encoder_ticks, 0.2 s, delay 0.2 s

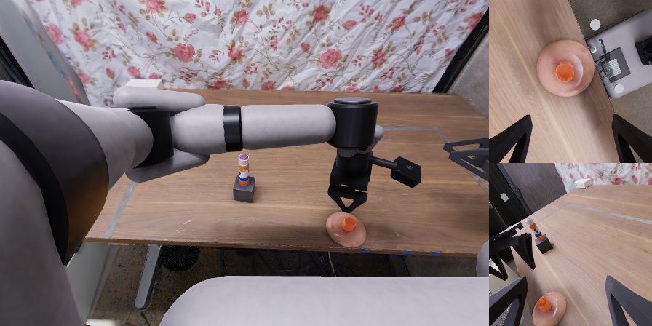R joints 27 54 54 -111 55 38 -85, 427 -369 218, 48 86 -17, 78 -51 -37, 68. L joints -57 7 -73 -108 -9 60 -70, 374 -164 136, -11 -22 -97, -90 43 1, 69. Torso joints 708. Base. Camera 63 61 561, 69 0 -72, 0 -100 0
2360,2668,2664,779,2671,2480,1083,68,1398,2132,1222,824,1948,2733,1256,69,708,0,0,2048

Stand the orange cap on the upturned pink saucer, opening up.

2360,2668,2664,779,2671,2480,1083,69,1396,2134,1222,824,1953,2733,1252,70,708,0,0,2048
